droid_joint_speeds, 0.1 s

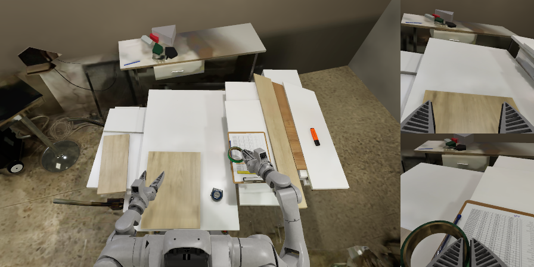R joints -84 -35 29 -142 44 -74 13, 529 -278 218, 78 30 -55, 35 -93 -1, 7. L joints 122 0 -9 -167 -17 52 -5, 405 190 204, 89 -18 -42, -11 -98 18, 88. Camera -107 -20 1351, 55 -2 -83, 0 -100 2

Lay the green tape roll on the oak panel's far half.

[0.40, 0.25, -0.65, -0.17, 0.03, -0.30, -0.49, 1.00, -0.97, 0.37, 0.28, 0.19, 0.00, 0.81, 0.01, 0.40]
